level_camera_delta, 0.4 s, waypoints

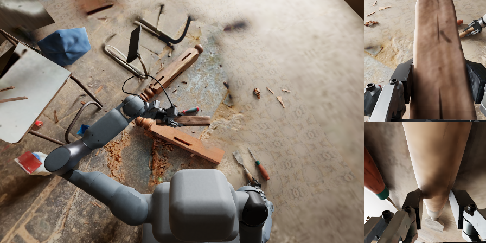R 500 1484 97, 5 79 61, -84 37 -40, 30. L 11 968 360, 79 61 -1, -1 0 -100, 49. Camera 1506, 0 94 35, 100 0 0

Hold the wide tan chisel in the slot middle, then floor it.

R501495500500500500470 L500500501500500500458
